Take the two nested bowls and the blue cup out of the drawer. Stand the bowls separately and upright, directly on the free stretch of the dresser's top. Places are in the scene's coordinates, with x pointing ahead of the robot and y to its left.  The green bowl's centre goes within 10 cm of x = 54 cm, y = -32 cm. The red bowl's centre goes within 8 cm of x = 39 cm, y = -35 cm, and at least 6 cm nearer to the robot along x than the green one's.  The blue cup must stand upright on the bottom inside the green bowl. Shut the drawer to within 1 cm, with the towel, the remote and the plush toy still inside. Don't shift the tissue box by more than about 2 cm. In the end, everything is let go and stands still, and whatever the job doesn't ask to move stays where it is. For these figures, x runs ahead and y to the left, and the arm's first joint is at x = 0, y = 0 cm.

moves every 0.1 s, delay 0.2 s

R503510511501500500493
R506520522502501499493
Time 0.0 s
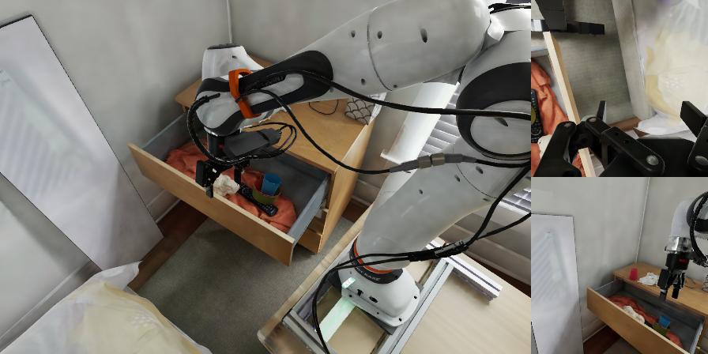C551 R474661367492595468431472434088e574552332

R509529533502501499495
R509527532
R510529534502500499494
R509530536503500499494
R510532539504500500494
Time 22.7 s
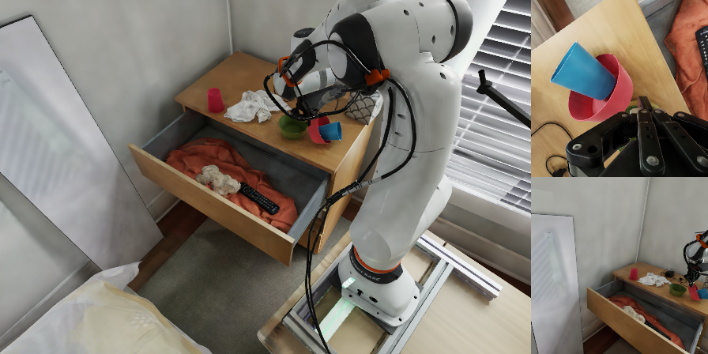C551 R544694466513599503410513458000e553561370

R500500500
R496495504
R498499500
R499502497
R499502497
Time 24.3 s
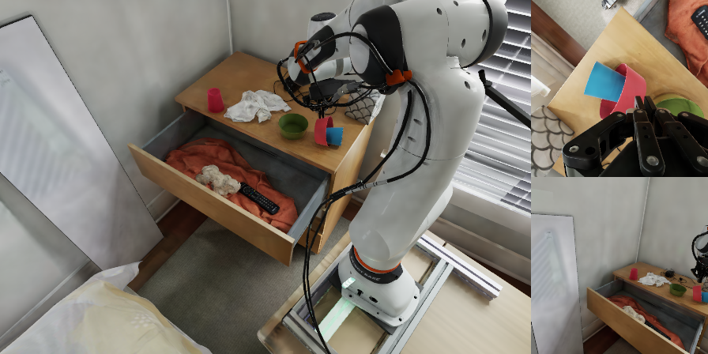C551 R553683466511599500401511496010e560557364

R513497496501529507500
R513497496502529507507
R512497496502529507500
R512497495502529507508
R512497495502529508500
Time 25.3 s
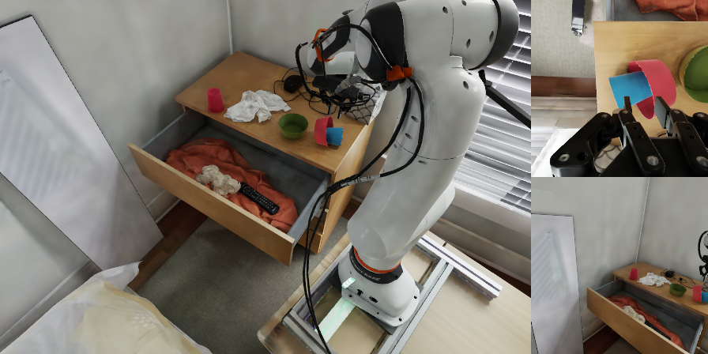C551 R565682467498600499421499561036e563557365

R517500499495525517506
R517503502495524516512
R516506504495523516508
R515509505495523516511
R515511506496523516506
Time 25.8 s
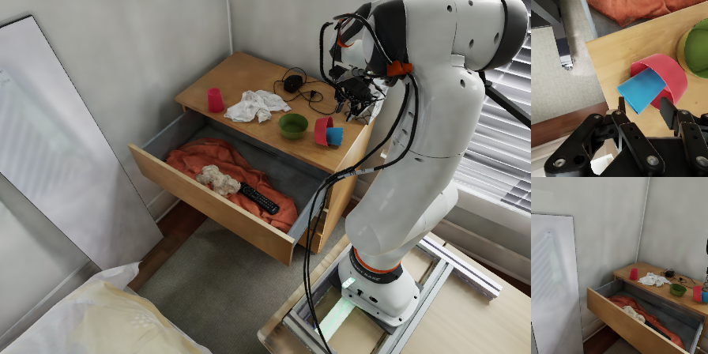C551 R571683464478597496445491583053e566558367

R515513507496523516511
R515513507496523516506
R514515507496523516510
R514516507496523515506
R513518507496523515511
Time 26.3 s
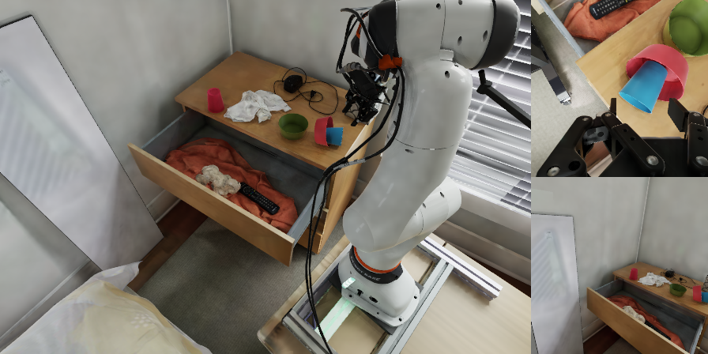C551 R576687465459591499474489596066e567560373

R512519507496523515506
R511519507496522515511
R510518507496521513506
R509515507497518511500
R506510507498513508500
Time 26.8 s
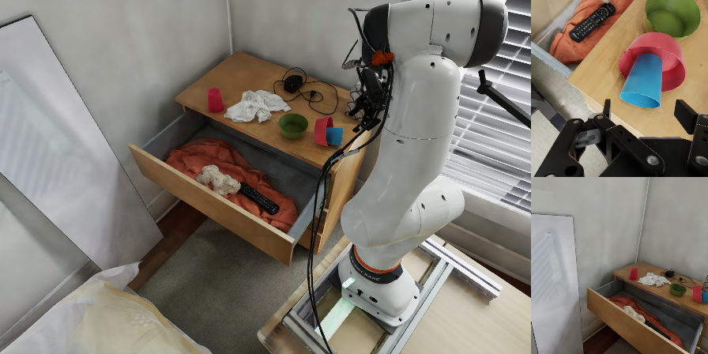C551 R579693465444583507502493600083e569564379

R504508507499511507505
R504507508499511507506
R504507507499512507505
R506508506498513508500
R506508506498512507500
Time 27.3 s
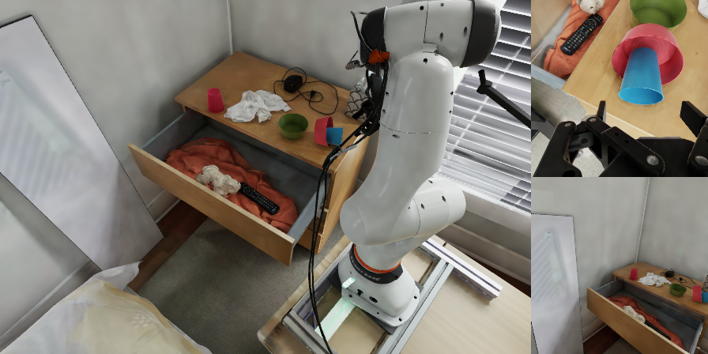C551 R581697466439578512515497599088e570567383

R505506505499509505500
R504504506500507503500
R502502506501505503500
R502500506501504502500
R502500505501504502500
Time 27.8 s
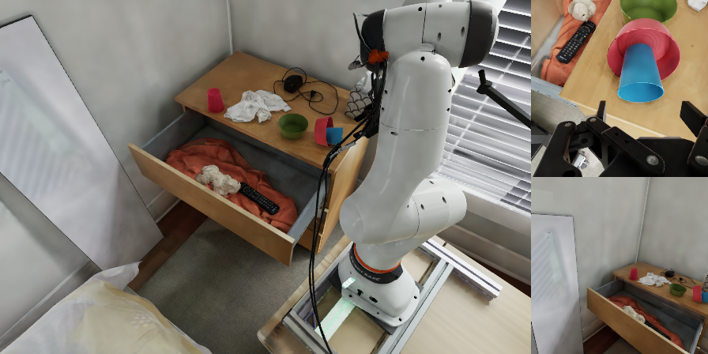C551 R582699466436576515523500597088e571568385

R503500505501504502500
R503500504501503501500
R503501502
R501501501
hold
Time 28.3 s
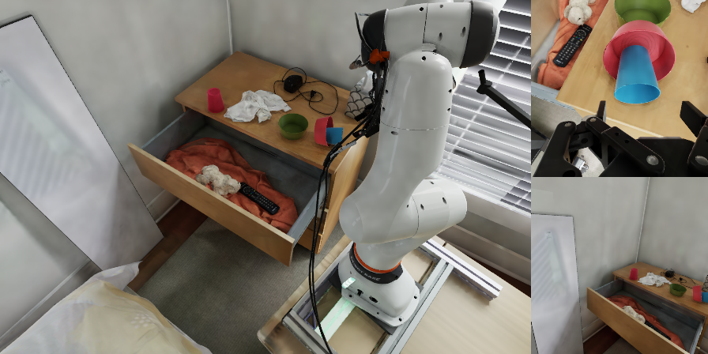C551 R582698467435574517526500597088e571568385

hold
hold
hold
hold
hold
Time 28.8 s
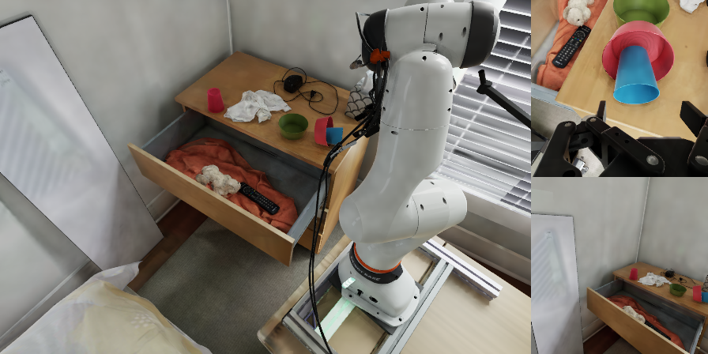C551 R582699467435574517526500597088e571569386

R492512503
R482523506500501499500
R483523505
R479529505
R478531505
R479530506
R480529506
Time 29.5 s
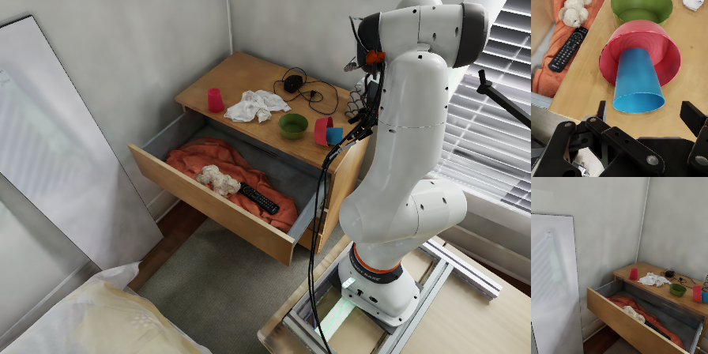C551 R575706469435574518528501596088e569572389

R484524506
R488519505
R494512504
R498506503
R501502502502500499460
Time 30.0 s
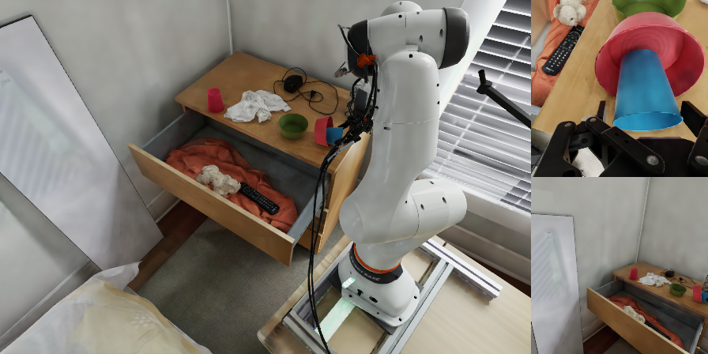C551 R568714470435574517528502596088e567576394

R502500501502500499460
R502500500502499499460
R501501499501499499460
R501501499501500499460
R501501499500500499460
